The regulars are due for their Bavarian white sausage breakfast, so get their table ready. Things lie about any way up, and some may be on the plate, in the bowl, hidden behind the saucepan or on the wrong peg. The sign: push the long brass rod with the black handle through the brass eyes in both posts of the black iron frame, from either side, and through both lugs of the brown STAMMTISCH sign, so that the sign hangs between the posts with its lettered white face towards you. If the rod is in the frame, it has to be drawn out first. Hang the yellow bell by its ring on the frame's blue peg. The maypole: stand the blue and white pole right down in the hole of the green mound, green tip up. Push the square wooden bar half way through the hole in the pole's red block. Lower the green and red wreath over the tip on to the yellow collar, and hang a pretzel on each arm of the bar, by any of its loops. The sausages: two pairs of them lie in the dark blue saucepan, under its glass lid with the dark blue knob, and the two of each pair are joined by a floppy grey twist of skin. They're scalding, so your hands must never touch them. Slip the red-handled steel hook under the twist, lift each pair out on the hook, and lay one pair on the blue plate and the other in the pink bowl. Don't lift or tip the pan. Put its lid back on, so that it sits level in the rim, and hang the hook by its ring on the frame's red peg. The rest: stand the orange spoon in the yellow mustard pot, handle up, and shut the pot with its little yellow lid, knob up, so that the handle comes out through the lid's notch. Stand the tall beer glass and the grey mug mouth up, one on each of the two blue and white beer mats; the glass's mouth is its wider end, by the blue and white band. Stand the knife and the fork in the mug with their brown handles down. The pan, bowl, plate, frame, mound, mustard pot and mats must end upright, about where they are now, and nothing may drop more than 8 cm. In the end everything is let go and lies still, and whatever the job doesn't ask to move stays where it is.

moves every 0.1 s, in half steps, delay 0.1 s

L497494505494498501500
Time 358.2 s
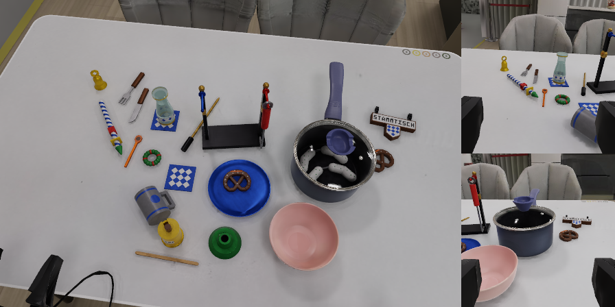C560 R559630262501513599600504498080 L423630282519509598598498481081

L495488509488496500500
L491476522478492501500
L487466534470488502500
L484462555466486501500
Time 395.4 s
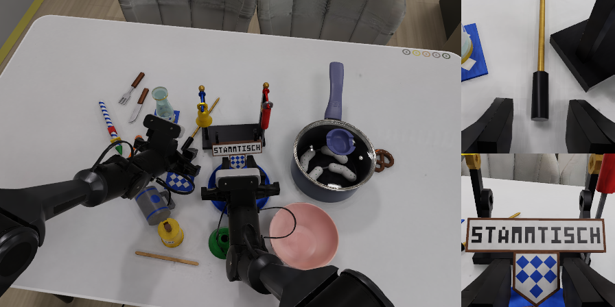C560 R503658339494520598600498507034 L472672353534567565588500453036

L503502508
L500504502
hold
hold
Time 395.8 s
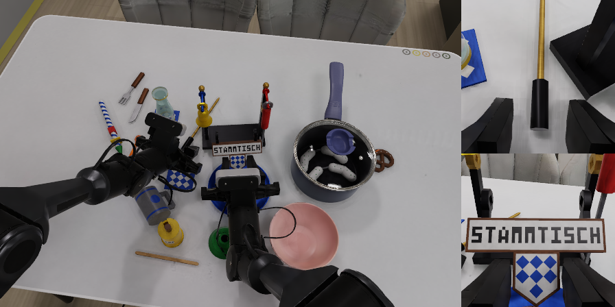C560 R503658339494520598600498507034 L473672355534567566589500454036

hold
hold
L498502500500498500464
L498504498500498500464
L498504498500500500480
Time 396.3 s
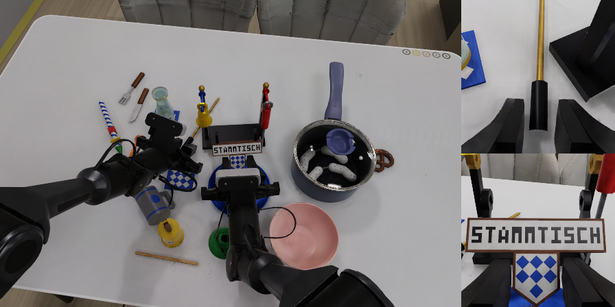C560 R503658339494520598600498507034 L473672355535566566589500454017

L498502498500500500489
L498502498500500500489
L498502498500500500489
L498502498
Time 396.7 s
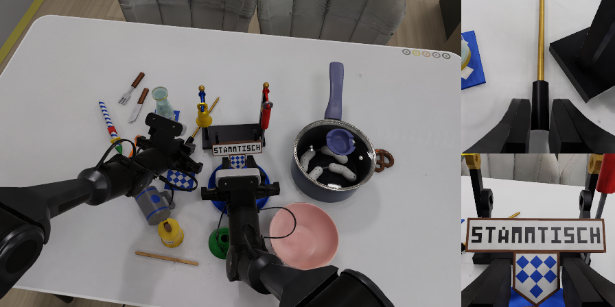C560 R503658339494520598600498507034 L473672355535566567589500454013

L498502498
hold
hold
hold
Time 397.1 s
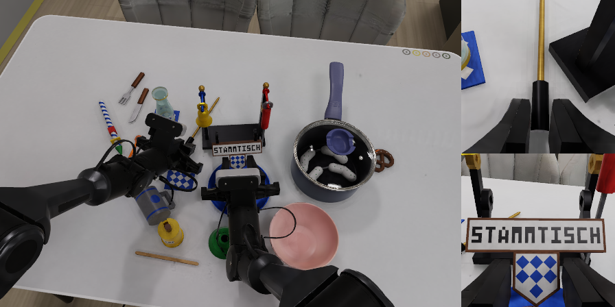C560 R503658339494520598600498507034 L473672355535566567589500454013

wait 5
L500490498
L500478498
L500464498
L500452502
L494452501508504501490
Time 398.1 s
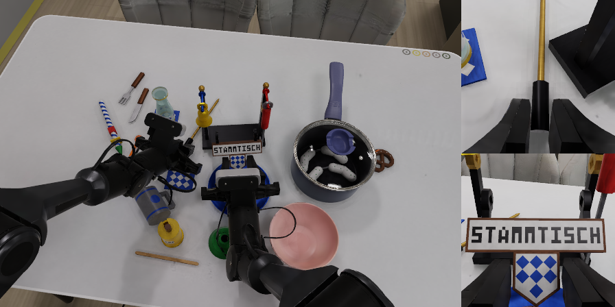C560 R503658339494520598600498507034 L473672354534567566589500454013

L488452502516508502490
L476444500525514504490
L464436501531520506490
L456424504538528509490
